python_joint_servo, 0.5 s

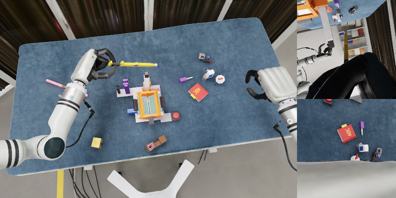R joints 18 -55 3 -110 -74 77 -21, 370 -360 177, 31 47 -83, 92 9 39, 14, tips -16 99 104, -34 113 132, -30 86 77, -42 86 60, -61 81 54. L joints -54 -79 -14 -100 45 63 -12, 481 67 228, 10 -97 -21, 97 5 22, 7, tips 7 96 104, 32 106 136, 31 83 84, 45 84 67, 61 81 58. Camera 147 10 760, 35 -5 -93, -14 -99 0
right.servo_j([0.309, -0.958, 0.049, -1.926, -1.299, 1.337, -0.368])
right.gripper.move(0.014)
right.move_thumb(-0.016, 0.099, 0.104)
right.move_index(-0.034, 0.113, 0.132)
right.move_middle(-0.030, 0.086, 0.077)
right.move_ring(-0.042, 0.086, 0.060)
right.move_little(-0.061, 0.081, 0.054)
left.servo_j([-0.949, -1.383, -0.248, -1.743, 0.792, 1.097, -0.207])
left.gripper.move(0.007)
left.move_thumb(0.007, 0.096, 0.104)
left.move_index(0.032, 0.106, 0.136)
left.move_middle(0.031, 0.083, 0.084)
left.move_ring(0.045, 0.084, 0.067)
left.move_little(0.061, 0.081, 0.058)

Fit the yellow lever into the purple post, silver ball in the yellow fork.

right.servo_j([0.309, -0.957, 0.049, -1.928, -1.298, 1.337, -0.369])
right.gripper.move(0.021)
left.servo_j([-0.902, -1.283, -0.208, -1.655, 0.861, 0.857, -0.403])
left.gripper.move(0.000)
left.move_index(0.032, 0.107, 0.136)
